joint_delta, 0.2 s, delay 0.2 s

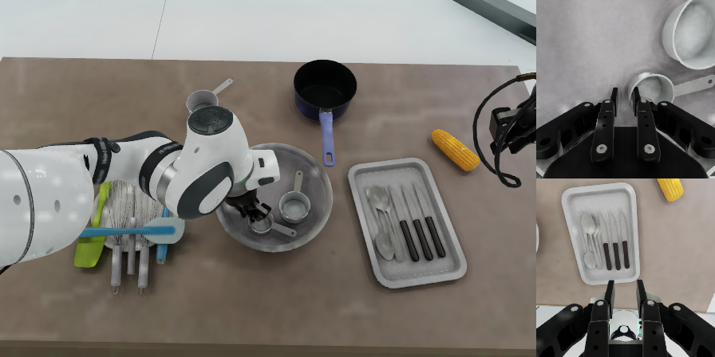R joints 12 -21 -8 -120 -4 100 2, 449 -386 314, 0 0 -100, 7 -100 0, 27. L joints -15 14 -27 -126 -2 141 -3, 427 47 24, -8 -13 -99, -54 -83 15, 23. Camera 143 -4 790, 45 1 -89, 3 -100 0

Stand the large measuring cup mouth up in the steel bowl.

L497419501574567346551501
